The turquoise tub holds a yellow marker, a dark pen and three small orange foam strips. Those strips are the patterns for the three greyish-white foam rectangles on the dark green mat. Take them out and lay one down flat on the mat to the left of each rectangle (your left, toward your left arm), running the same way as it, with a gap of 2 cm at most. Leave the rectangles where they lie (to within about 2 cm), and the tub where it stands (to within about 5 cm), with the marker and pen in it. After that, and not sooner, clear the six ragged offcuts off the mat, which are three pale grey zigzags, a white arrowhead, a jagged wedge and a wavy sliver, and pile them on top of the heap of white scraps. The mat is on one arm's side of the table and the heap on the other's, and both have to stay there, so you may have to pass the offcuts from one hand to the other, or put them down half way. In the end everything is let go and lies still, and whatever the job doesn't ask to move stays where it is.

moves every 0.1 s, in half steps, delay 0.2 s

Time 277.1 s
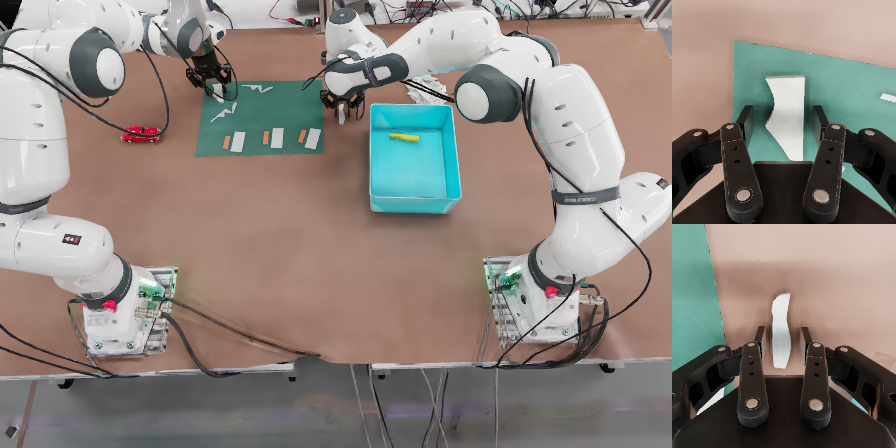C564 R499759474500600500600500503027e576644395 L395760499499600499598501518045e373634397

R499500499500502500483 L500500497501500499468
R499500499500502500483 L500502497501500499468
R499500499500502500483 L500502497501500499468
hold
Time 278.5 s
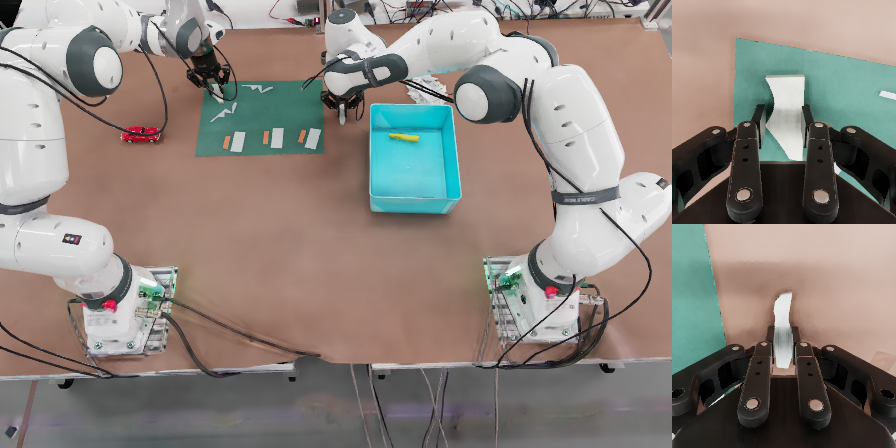C564 R499759474500600500600500502017e576644395 L395758498500600501598500518032e373632396

R547338506499512499490 L627414463496504501490
R575322509497516500490 L659430453496504504490
R615342518497522500490 L677458449496504504490
R649372519496524501490 L681480451496504504490
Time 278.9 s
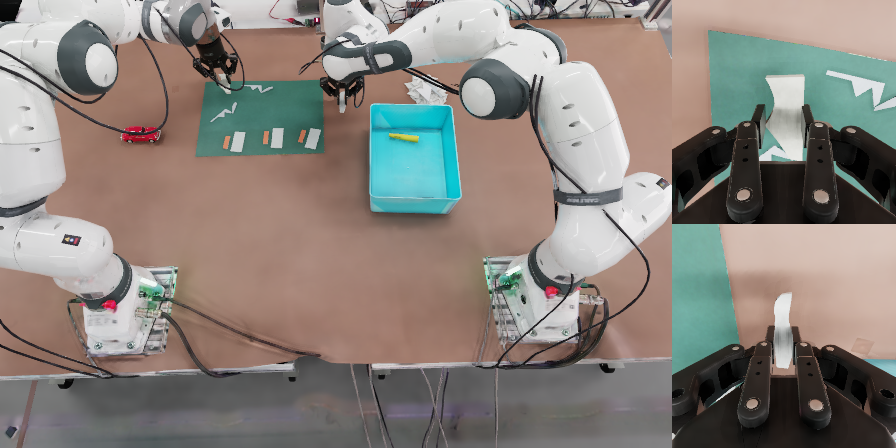C564 R500744477501600501600499499017e578638393 L407746497502600501599498516032e376627393

R674418515494528503490 L680496458496504504490
R684448512491530505490 L677502466497504506490
R686476509493530507490 L678508476498504504490
R684490509494530508490 L682514480498506504490
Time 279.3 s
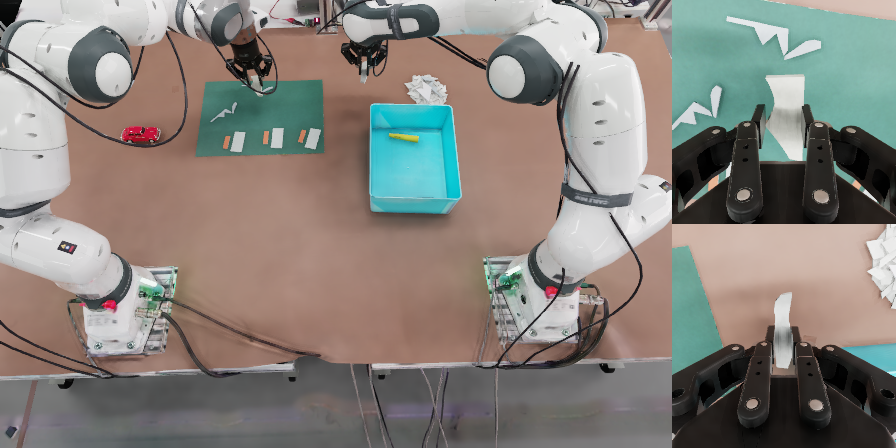C564 R519725486503600503599497487017e587626391 L436741488502600500599498512032e386626389

R675508511495530510490 L686518482498506504490
R668520510495530510490 L687522483498504504490
R648540506497528511490 L682528486501504501490
R630556504498526510490 L674534487503504500490
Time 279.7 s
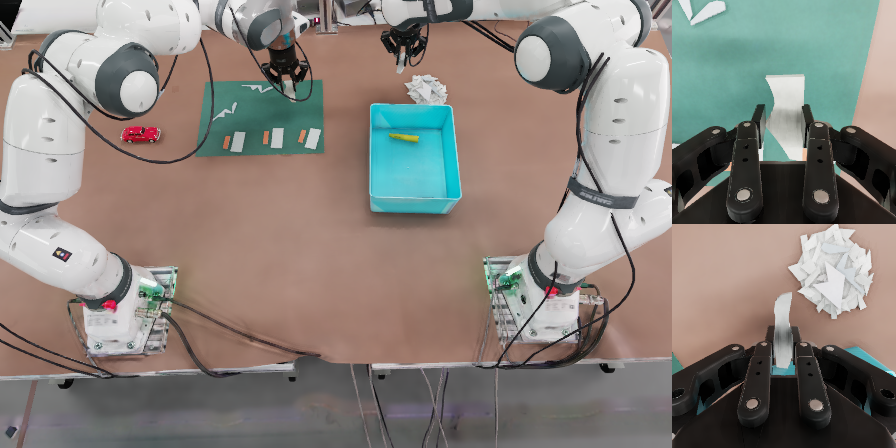C564 R547724493505600501596496471017e597619391 L462740481501600500600499507032e397632388

R596574497498526510490 L653544491507504496490
R571586494498526510490 L635552494512504492490
R540592490500526511490 L599564500510502490490
R522594491500524511490 L572568504509502492490
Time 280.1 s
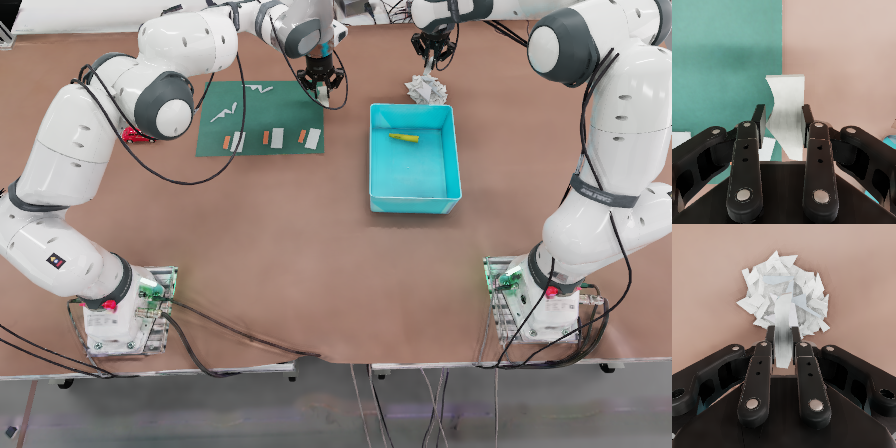C564 R568733497505600500591496458017e603619393 L487742476502600502600497504032e408645387

R507582490501522510490 L544562508506500495490
R502570490500520508490 L527554511
R500548492500516508490 L518542510
R500532492500510508490 L515534508
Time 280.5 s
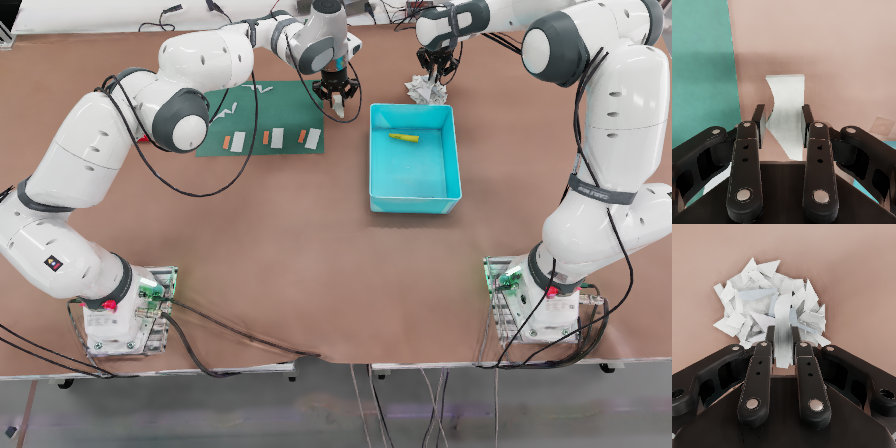C564 R572747497504600500586496449017e603623397 L497750475506600505600494501032e412653387

R499514496500508508490 L515530508
R499504496503506509490 L514530506
R497498497503506509490 L514528506
R499498496503506509490 L515530505
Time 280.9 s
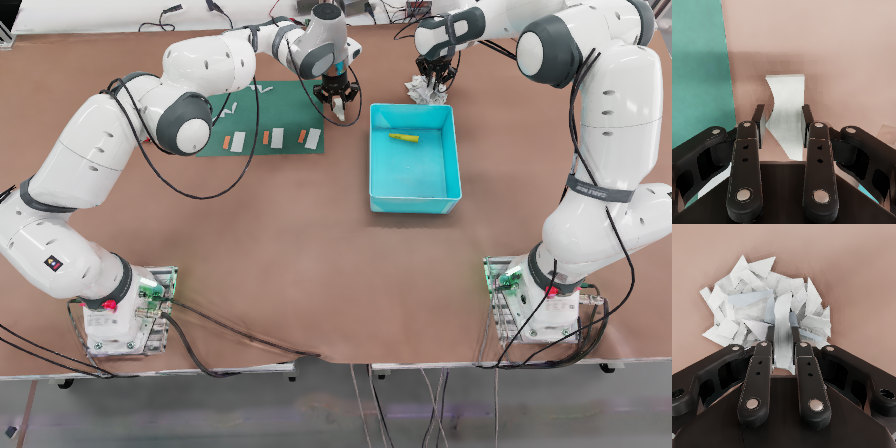C564 R572752496504600499585496447017e602626399 L497754476507600506600493502032e413656387

R500498494500506508490 L515524505
R499498493500506508490 L515520505
R502500493500504506490 L515516505
R503500492 L514514503
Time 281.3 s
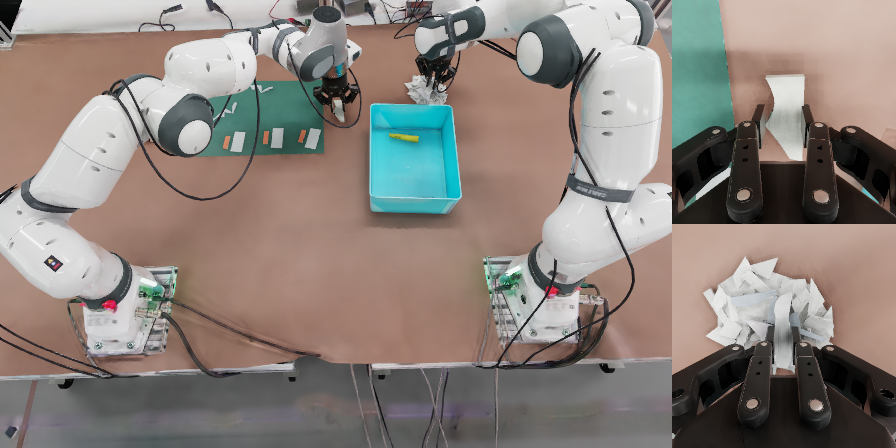C564 R571752496502600499584498445017e602626399 L497756476507600506600493502032e413657387

R503498492 L514514503
R500496492 L514512503
R500492494 L511506506
R500490494 L507498507
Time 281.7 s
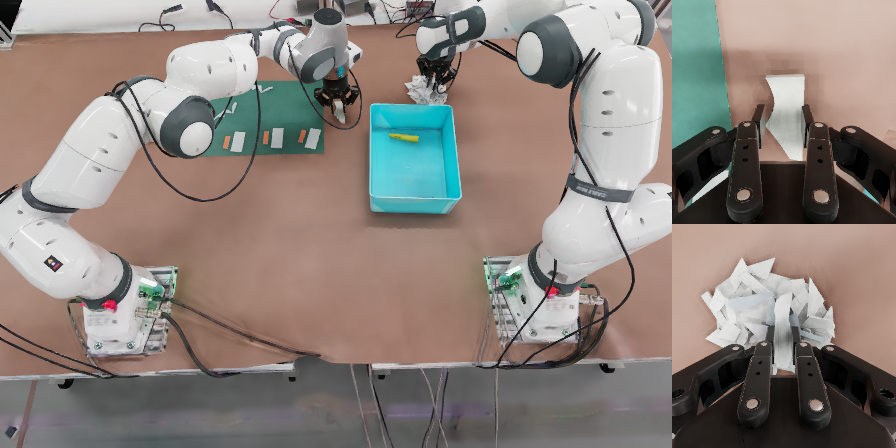C564 R572753496500600500582499443017e602626399 L498758475507600506600493502032e413659387

R500492494 L500492508
R502494496 L496492507
R502496496 L493492501
L494496497
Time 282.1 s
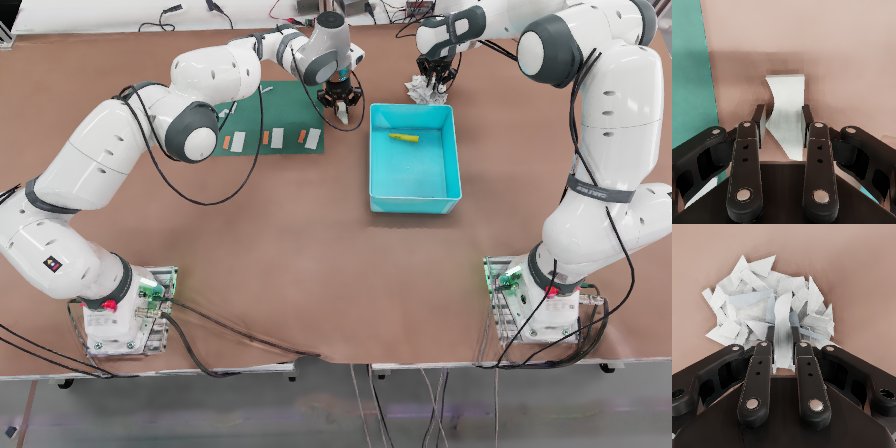C564 R571752496500600500583500444017e602625398 L500759476508599507600492502032e414662387

L495500494
L497500494
L497500494
L499498496
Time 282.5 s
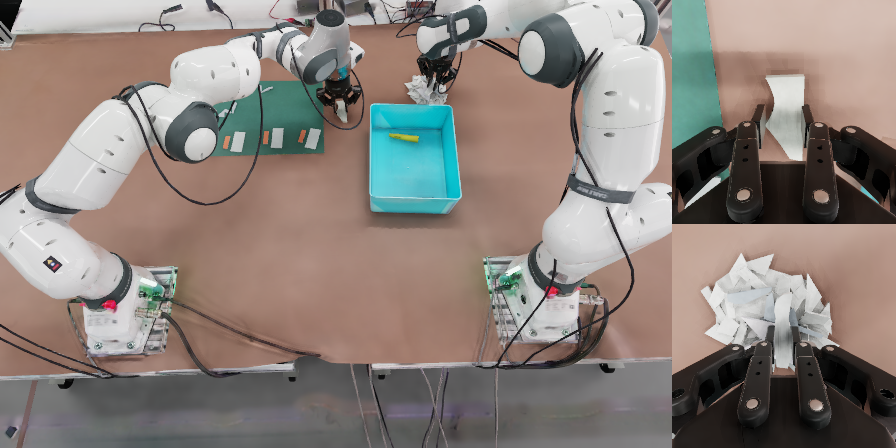C564 R572752495500600500583500444017e602625398 L499758477507599507600493502032e414662387

L497498497
L497498497
hold
hold
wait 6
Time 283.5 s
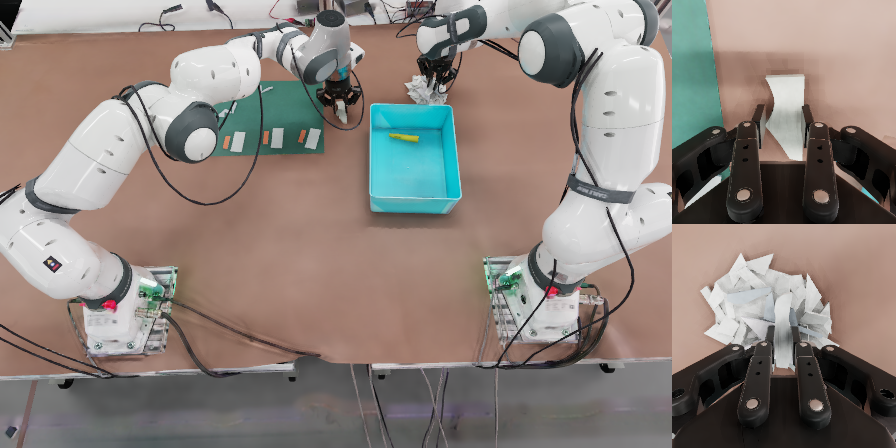C564 R572752495500600500583500444017e602625398 L499758476507600507600493502032e414662387

hold
hold
hold
hold
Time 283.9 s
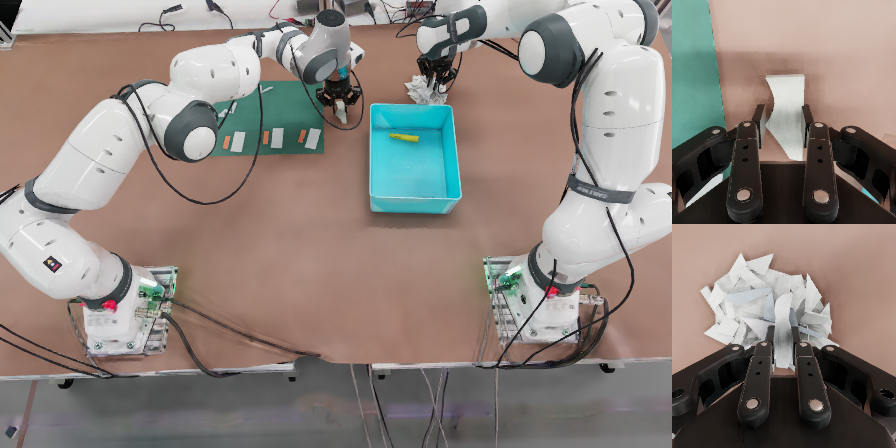C564 R572752495500600500583500444017e602625398 L499758476506600507600494502032e414661387

R500502503500500500514 L501502501500500500516
R500502503500500500514 L501500501500500500516
R500500503500500500514 L501500501500500500516
R500500503500500500506 L501500501500500500511
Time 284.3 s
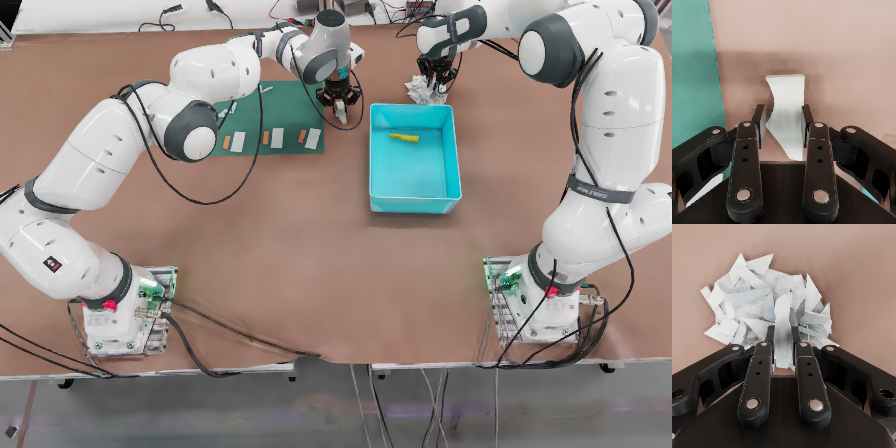C564 R572752495500600500583500444021e602625398 L499758476506600507600494502034e414661387

R499480501 L498480504500496500500
R499458501 L496460504500494500500
R476416495500492500500 L457434516492474500500
R454378486500484500500 L420418523484456501500
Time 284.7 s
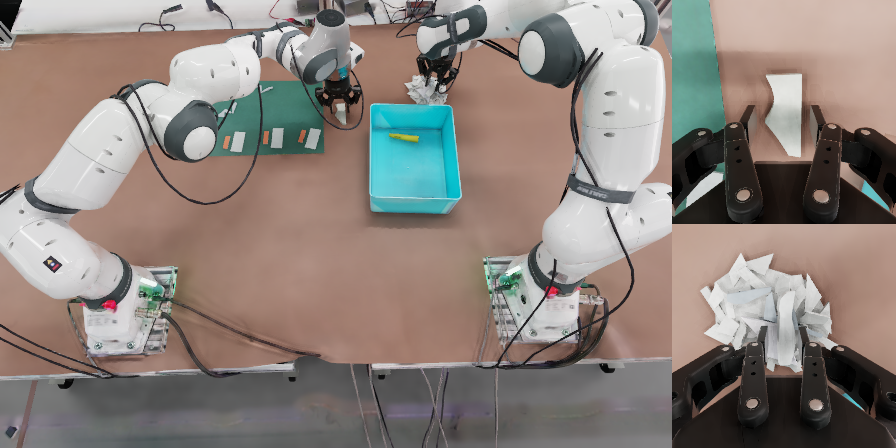C564 R572752495500600499583499444031e602624397 L499757476506600507600493503048e414660387

R408372472500476500500 L373424534479434501500
R371382456500470500500 L343440543477420499500
R343418447501464499500 L326464543483406499500
R333450445501462499500 L323482537489400500500
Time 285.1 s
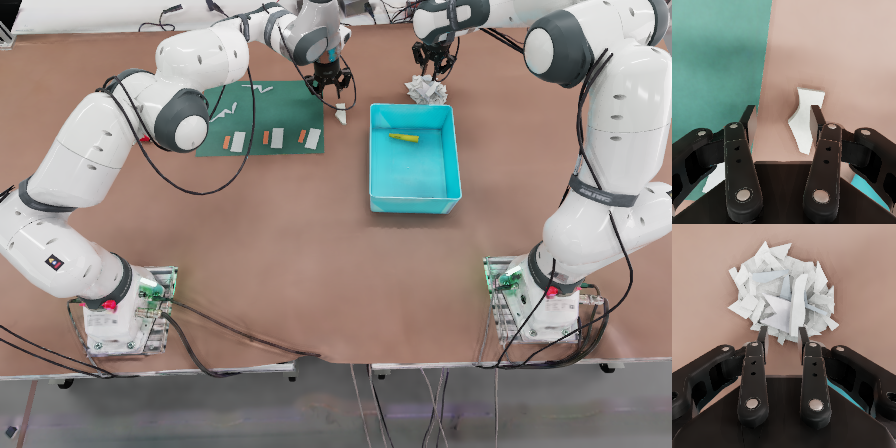C564 R564738494500600499587500450031e601620393 L488747482505600504596495526048e410654389

R333480448503460497500 L328494533493396501500
R339498454503458494500 L336498530497396503500
R341514462504458493500 L351500528497398503500
R338528471504458493500 L362500528499402501500
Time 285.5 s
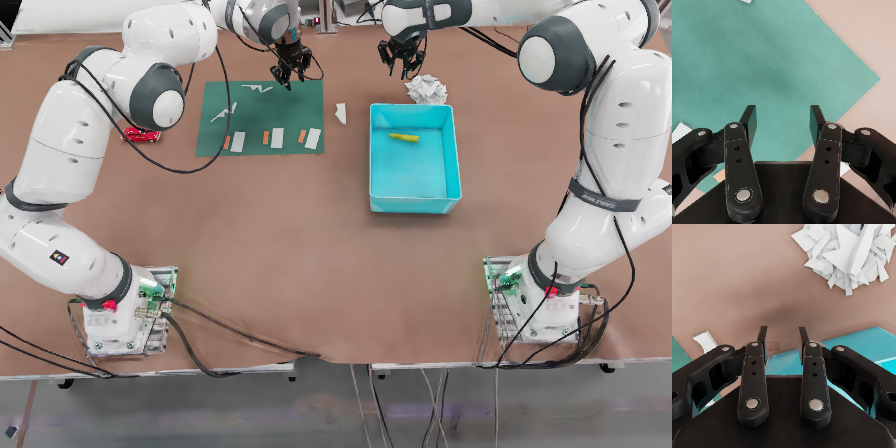C564 R537728482497600498595502467031e595617388 L460744491502600500570498571048e400643392

R351550481504460496500 L389500525499412501500
R363568489504462496500 L409500523499422499500
R404584503504468496500 L440500515500446497500
R435592512504472496500 L463500510500468497500
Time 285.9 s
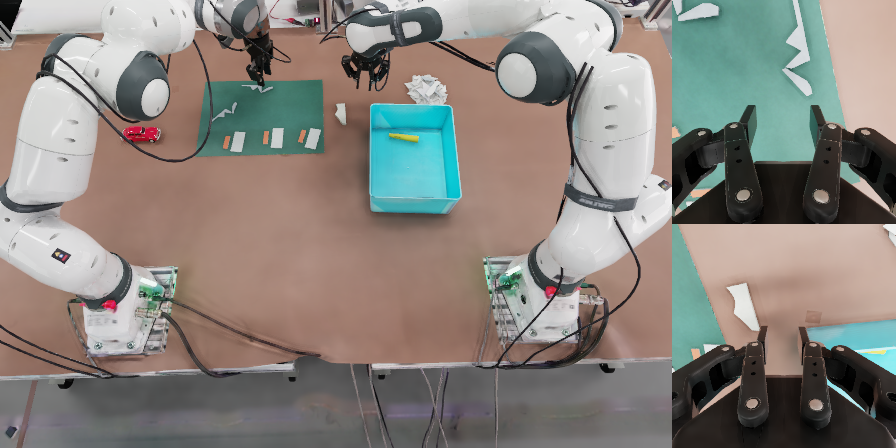C564 R513730473498600497599501488031e586622388 L437744497499600500527501596048e394637392

R467578523506480497500 L487500504500484497500
R484562529507488499500 L503500500502494496500
R492534532507494499500 L511500498
R493514531507496499500 L513500496
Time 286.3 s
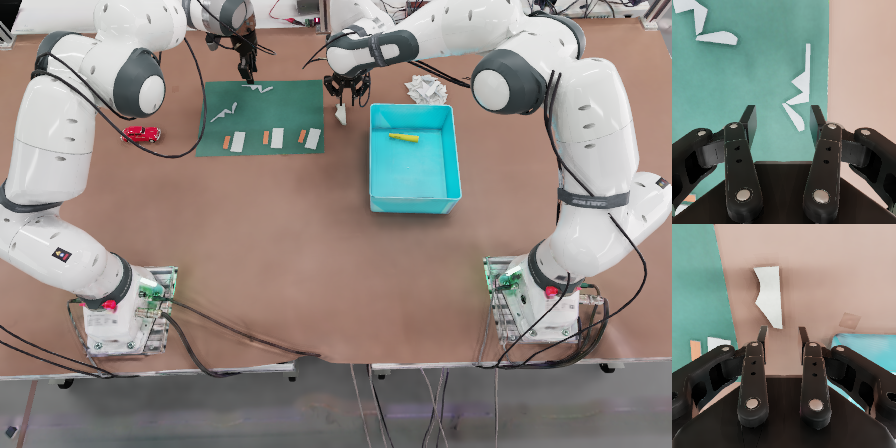C564 R503743469500600496600500500031e580632390 L428744499498600499509501600048e392636393

R495504530508496500500 L514498498
R495500527507496499500 L514498498
R498502524507498499500 L511498498
R499504523507498499500 L510498496
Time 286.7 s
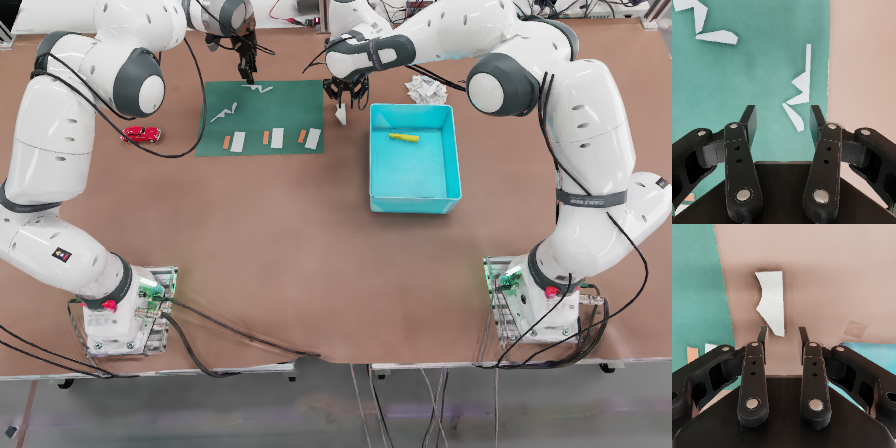C564 R502745470500600496600501502031e579634391 L429744499499600499508501600048e392636392

R498506518506500500500 L506500497
R495508513
R496506507
R497504503
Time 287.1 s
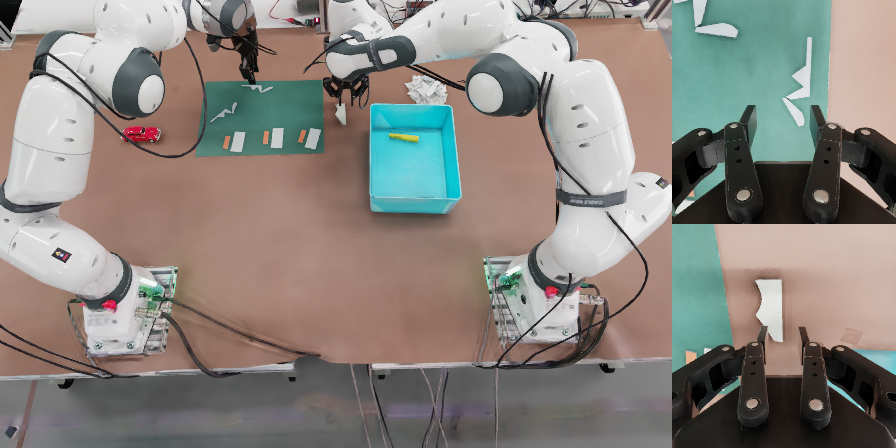C564 R502745473501600499600500504031e579635392 L430744499500600500508500600048e392636392

hold
hold
R499496499
hold
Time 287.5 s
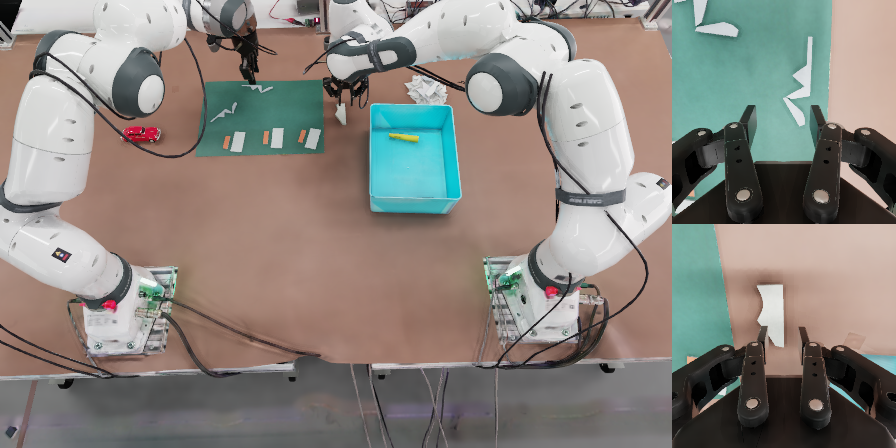C564 R502746474500600499600500503031e579636393 L430744499500600500508500600048e392636392

hold
hold
hold
hold
hold
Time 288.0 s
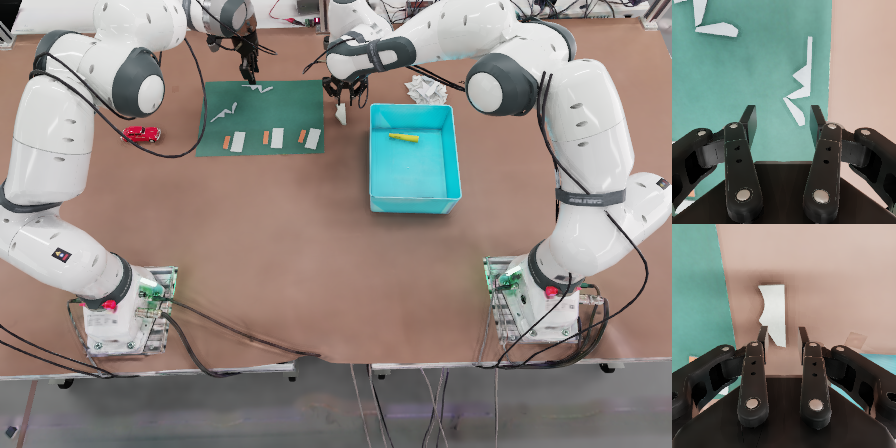C564 R501746474499600499600501502031e579636393 L430744499500600500508500600048e392636392

R491512503500498497522 L490508512500500500493
R483526508500500497522 L479518525500498500493
R478546509500500497520 L472538534500498500493
R476562509499500499507 L470556541
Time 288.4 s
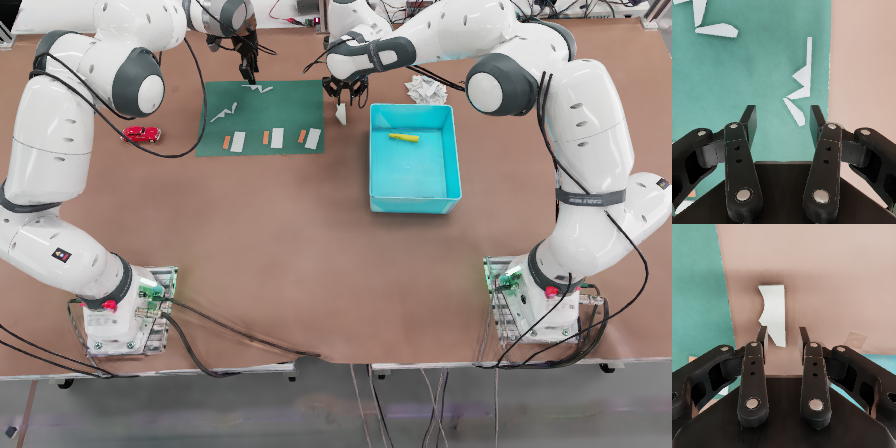C564 R501746474500600500600500502039e579636393 L430744499500600500509500600045e392636392

R483566508 L482570539
R487562507 L493576534
R490548510 L505570526
R491534508 L509560522
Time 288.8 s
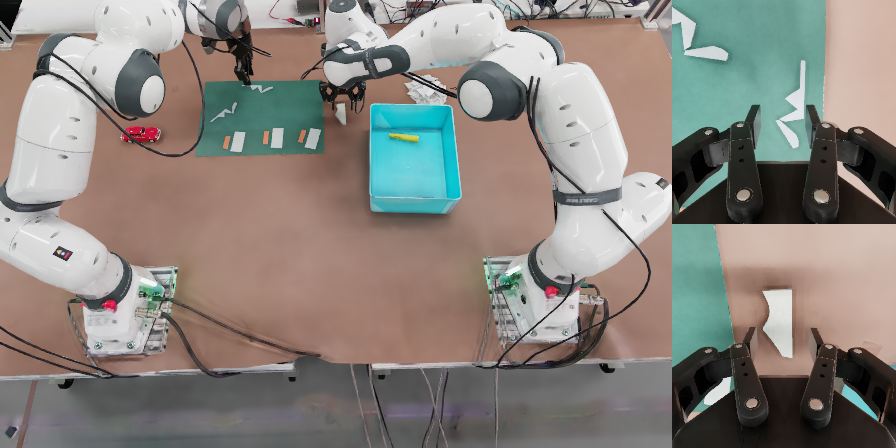C564 R499754474500600499600500502053e577642394 L424749502500600499508501600041e391640395

R491520508 L511544517
R493510507 L509532516
R493504507 L508520514
R491502505 L508512514
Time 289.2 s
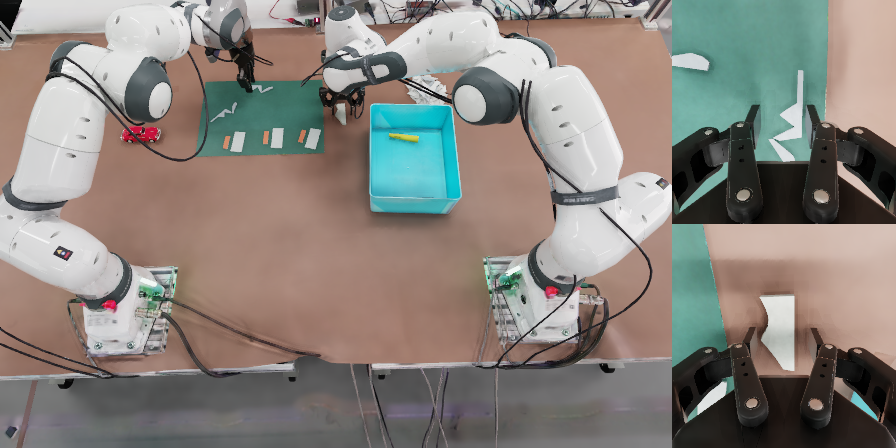C564 R499759474500600498600500502053e576646395 L424758503500600499508501600041e391645397

R493504504 L508508512
R494506503 L508508512
R496506504 L508508512
R498506504 L508508512
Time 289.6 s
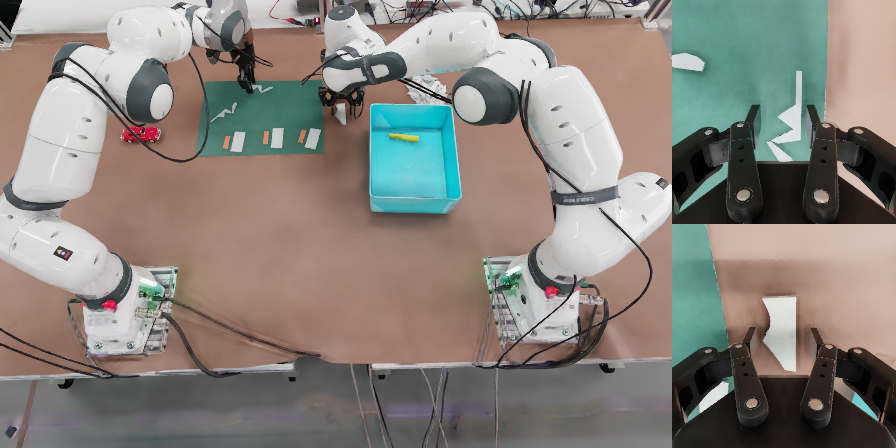C564 R498758475500600498600500502053e576646395 L424759503500600500508500600041e391646397

R498502504 L507508510
L505508506
L503506503
hold
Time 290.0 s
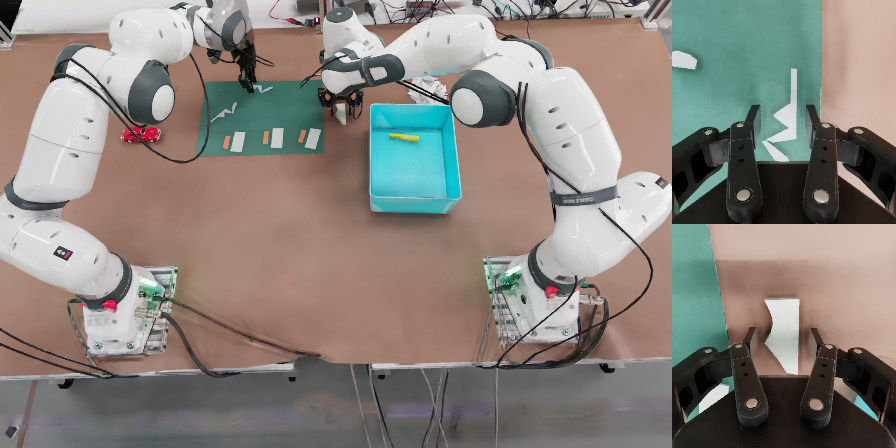C564 R498759475500600499600500503053e575647395 L425759504500600500508500600041e391648397

hold
L497496497
L497496494
L497496494
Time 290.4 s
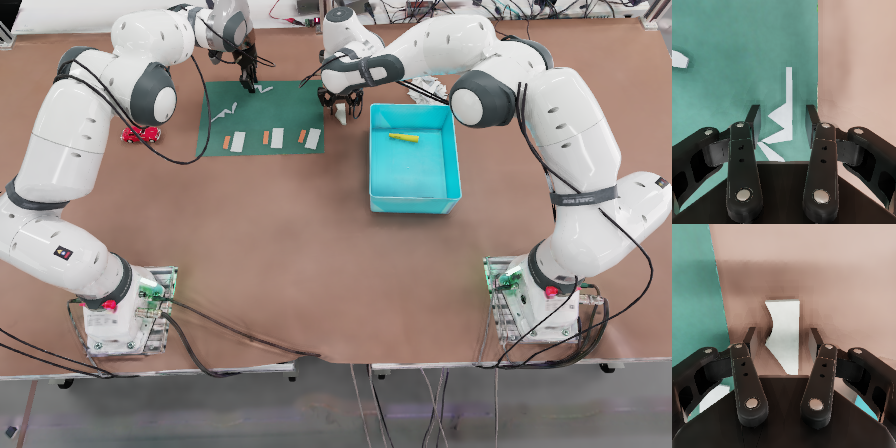C564 R498759475500600500600500503053e575647395 L425760505500600501508499600041e391649398

L500496494
L500496494
L499496496
L499496496
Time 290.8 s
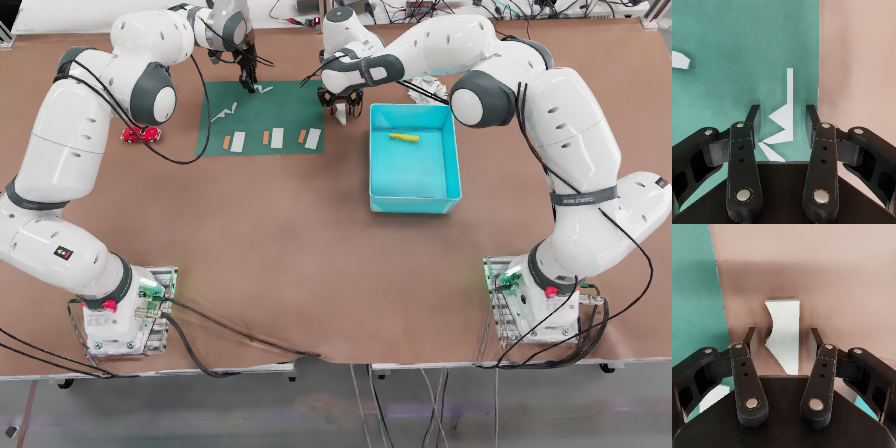C564 R498759475500600500600500503053e575647395 L425760505500600500508500600041e391649398

L497496497
R501500499500500500460 L497496497499500501460
R501500499500500500460 L497496497499500501460
R501500499500500500460 L499496499500500500460
R501500499500500500466 L500498500500500500476
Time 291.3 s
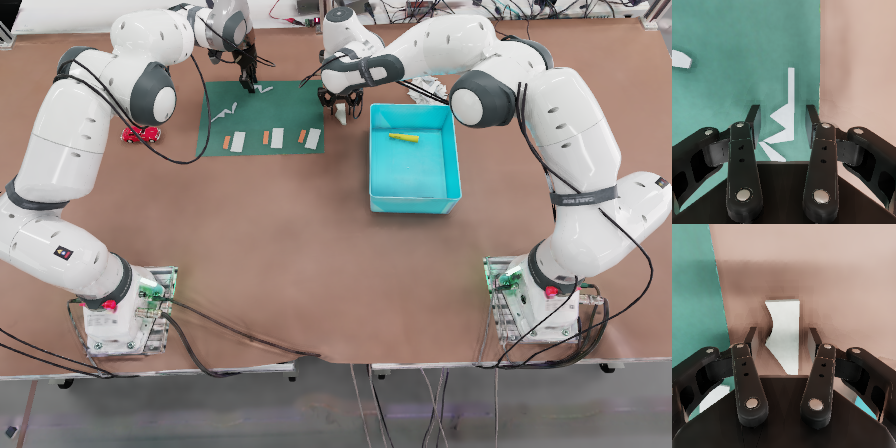C564 R498759475500600500600500503042e575647395 L425760504500600500508500600033e391649398

R501500499500500500468 L500500500500500500480
R501500499500500500468 L499502499500500500480
R501500499500500500468 L499502499500500500480
hold
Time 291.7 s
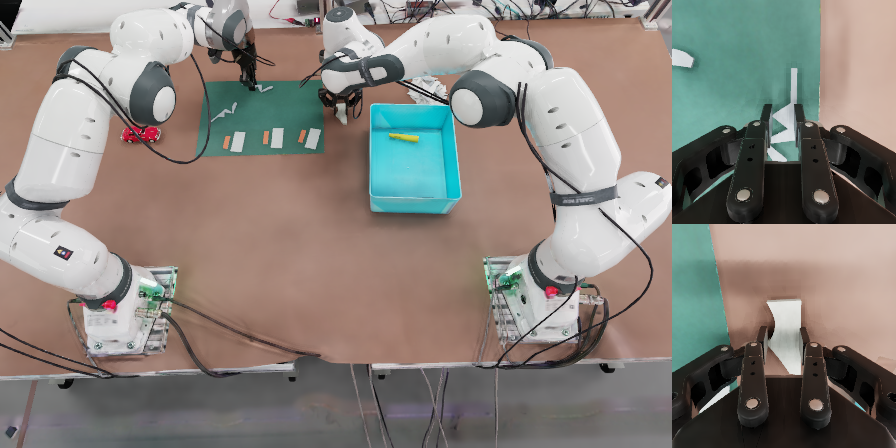C564 R498759475500600500600500503032e575647395 L425759505500600500508500600020e391648398

R501480499 L501478499
R501458499 L506456497500502500490
R508414500500504500490 L542424483500520500490
R517372501500508500490 L577402469500536500490
R547344506497514497490 L625410449500558503490
R576330508496518498490 L651428435501570504490
R616352515493522498490 L666460429503582506490
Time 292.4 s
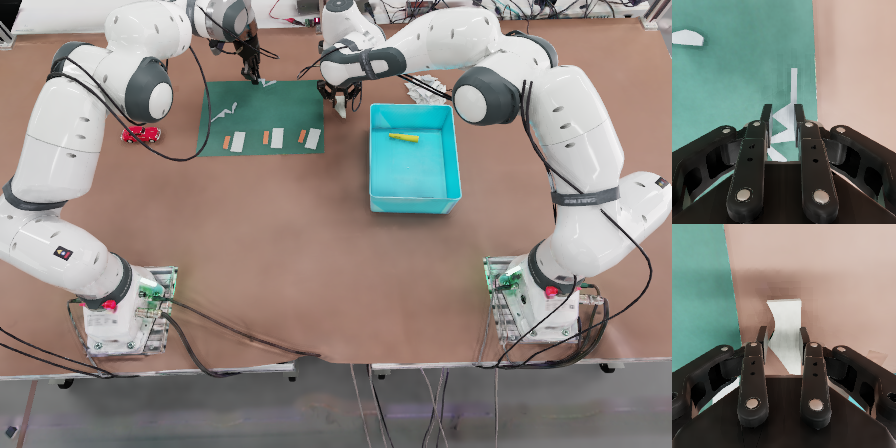C564 R497749478500600502600500501032e576643394 L432750503502600499517501599020e392645396

R644378519493524501490 L671484433503590506490
R666420522493528501490 L669500440504596504490
R675450523491528503490 L669508449504598504490
R676476521491530503490 L663520460511598500490
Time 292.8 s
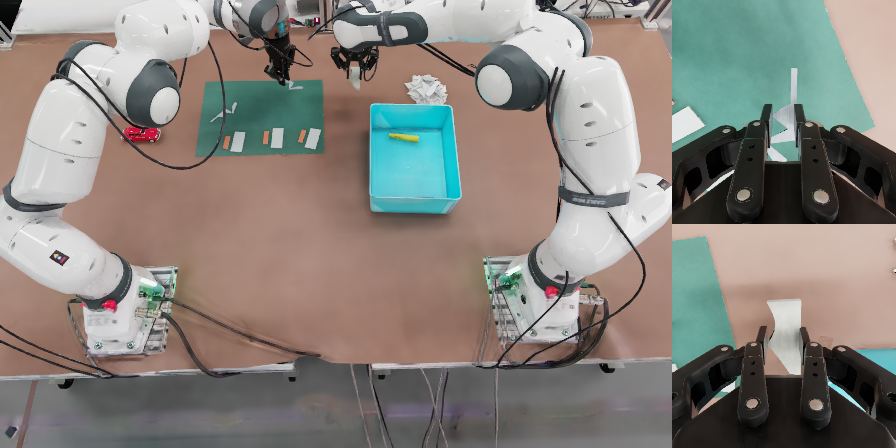C564 R511727485501600503600499491032e584630392 L458741490502600497554501584020e400642391

R670492524493530504490 L657530468517596498490
R663510528494528505490 L639544476520590495490
R656522529496528507490 L625548484524586494490
R636542526497526506490 L595558496521578494490
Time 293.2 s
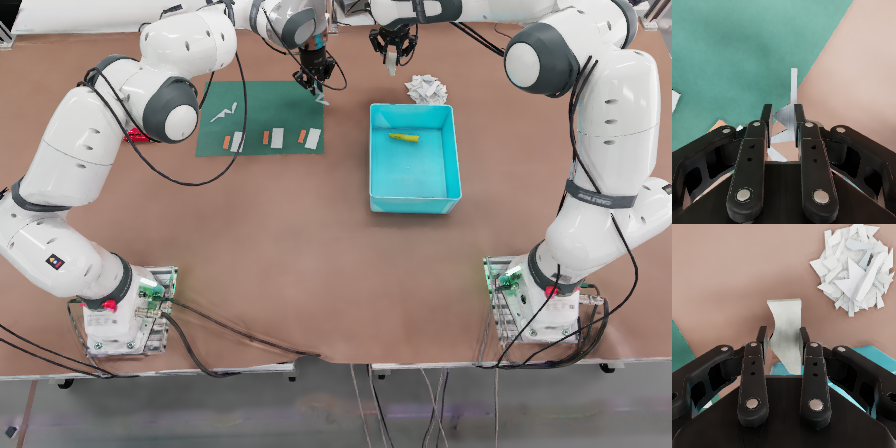C564 R539723493503600501597498474032e594622392 L483741479503600499587498548020e408648388

R620558522497526506490 L569564504519570496490
R587574511497524506490 L539560513514548498490
R561588509498524507490 L522554521513530499490
R531594504498524507490 L512542524510516499490
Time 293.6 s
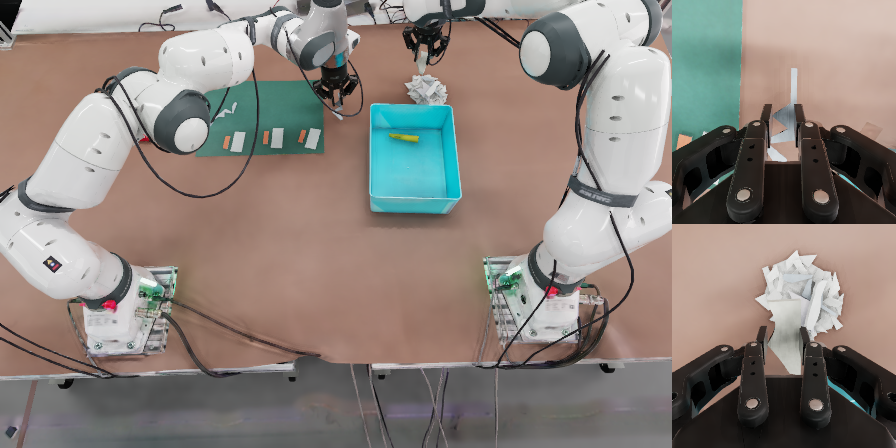C564 R562730499503600501592497460032e600621394 L497748474506600504599493512020e413653386

R513596502498524507490 L511534523508508500490
R500584500498522507490 L509528522508506500490
R493570501500518506490 L509526522508506500490
R493550501500512506490 L509526519508506500490
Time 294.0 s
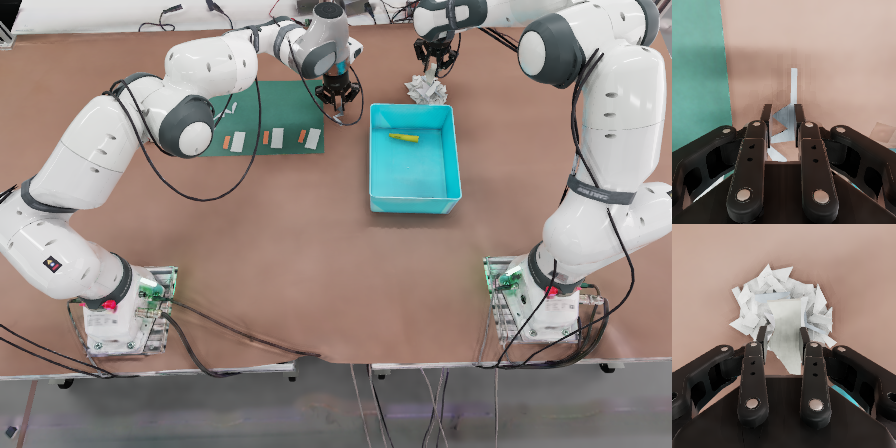C564 R569743500503600500587498451032e602624397 L498753475507600504600493505020e414656386

R491536503498508504490 L512526519507504499490
R491520503498506504490 L512522519507504499490
R491510503498504504490 L512518519507504499490
R490504504500504506490 L511514517507504499490
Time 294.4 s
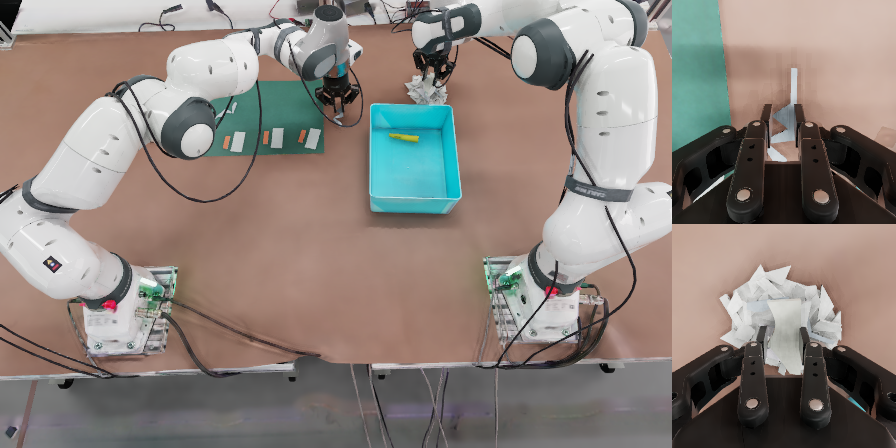C564 R570751500502600500584498446032e601628399 L498755475507600504600493505020e414658387

R490502504 L511512517507504499490
R491502505 L511512514507504499490
R493504504 L509512513507504499490
R493504504 L508510509506504500490
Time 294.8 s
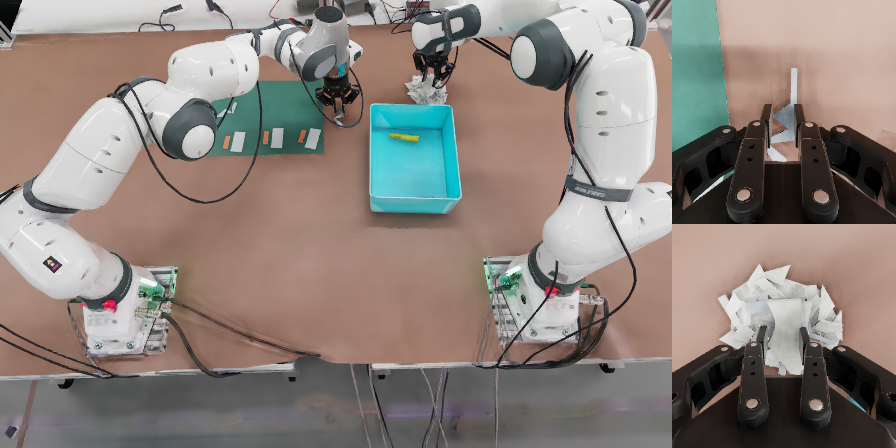C564 R570751500502600500584498445032e601628399 L498756476507600505600493504020e414659387

R496504504 L505506506
R496502504
R497502503
R497502503 L497496500
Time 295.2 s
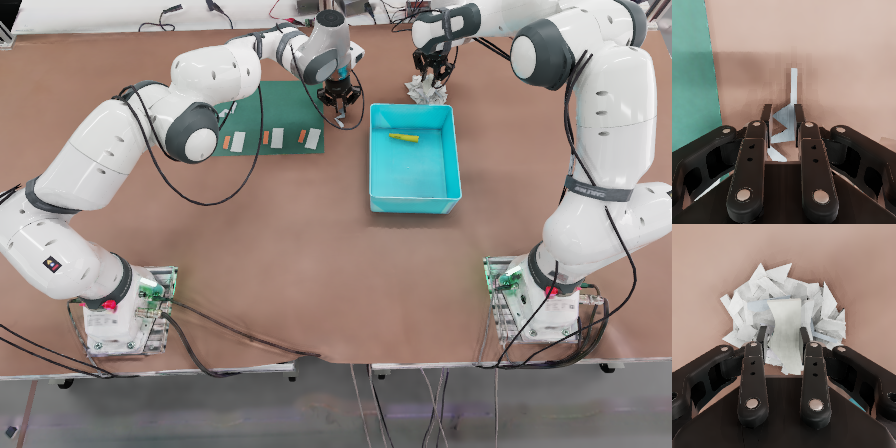C564 R569751500500600500583500444032e601628399 L499758477507599508600492502020e414662387

R497502503 L496496498
R497502503 L494498497
L494498497
L494498497
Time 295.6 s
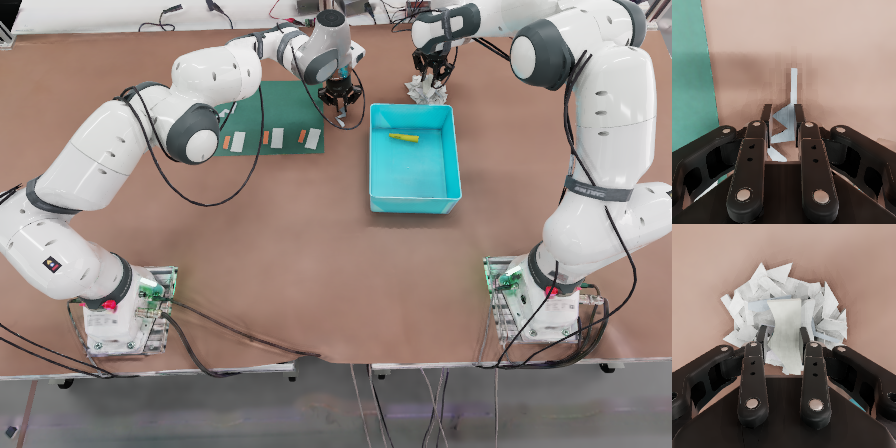C564 R569752500500600500583500444032e601628400 L500758477508599508600492502020e414662387

L494498497
L494498497
L494498497
L494498497
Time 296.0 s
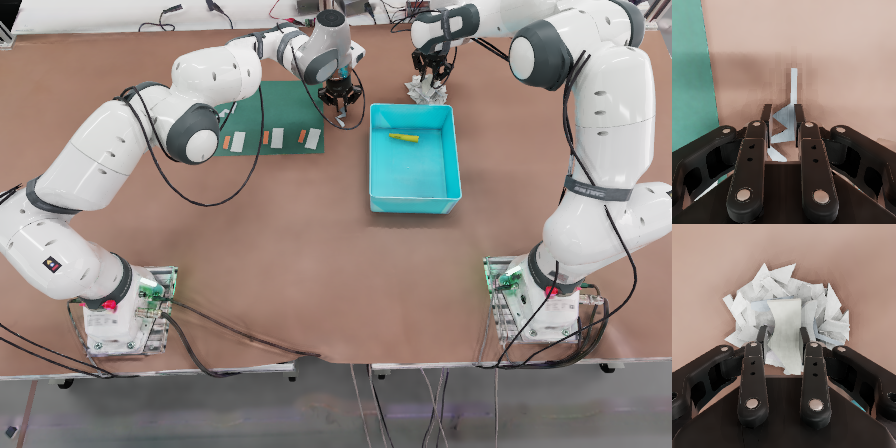C564 R568752500500600500583500445032e600629400 L500758477508599508600492502020e414662387

L494498497
R501498499500500500514 L494498497499500501516
R501498499499500499514 L494498497499500501516
R501498499500500500514 L494498497499500501516
R500498497500500500508 L497496497500500500509
R493480496499498499500 L494478497497500500500
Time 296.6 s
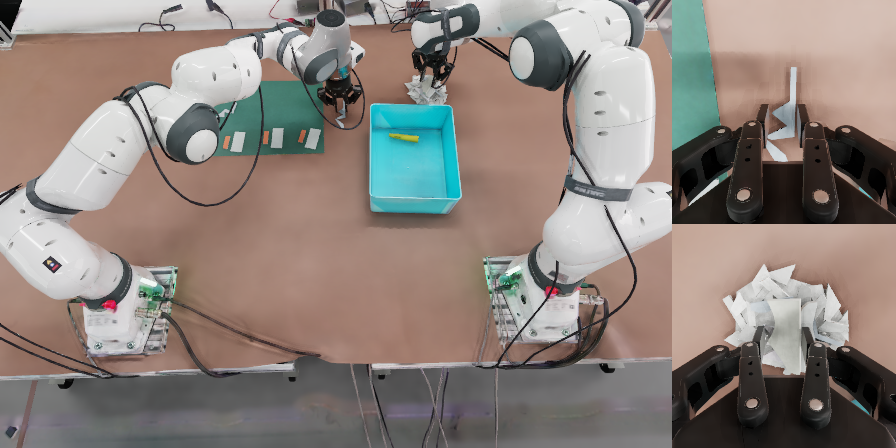C564 R569752500500600500583500445042e600629400 L500758477507599508600493502031e414662387

R488460493 L493458498
R447444478499488499500 L458436496484506501500
R411432463499480499500 L424420492470514503500
R370438446499472499500 L386428489472520502500
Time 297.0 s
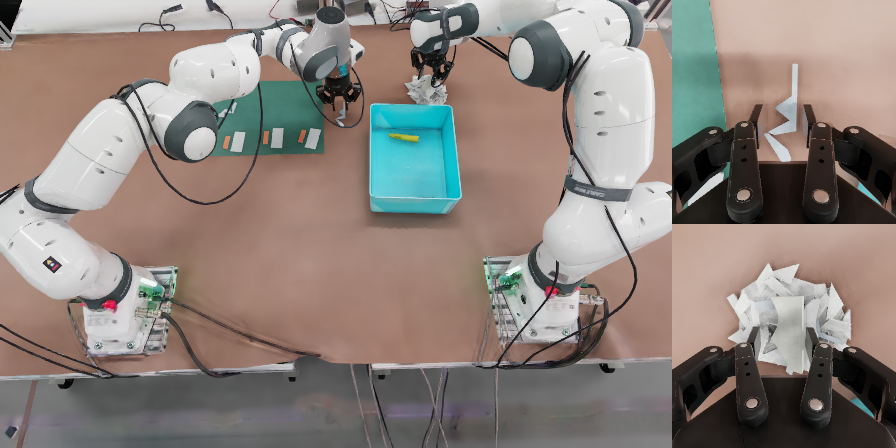C564 R567750501500600500584500445046e600628399 L498755477506600508600494502036e413659387

R397454451499478499500 L410450491480516497500
R390466447499474499500 L394466484487520495500
R387480447499468496500 L379482468492528497500
R370486443499460496500 L360486464496534496500
